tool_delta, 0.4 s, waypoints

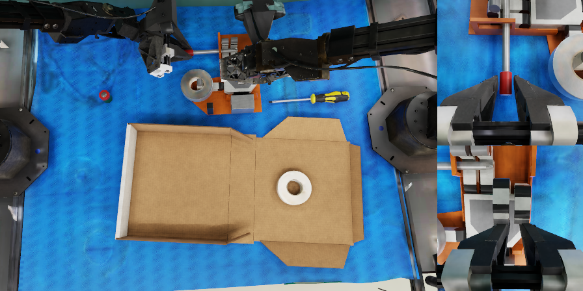R 76 721 321, -2 95 31, 100 0 8, 10. L -76 741 382, 71 70 4, 7 -1 -100, 13. Camera 771, 0 98 21, 100 0 0

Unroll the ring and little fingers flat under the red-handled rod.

R522498500500500502499 L500500500500500500487
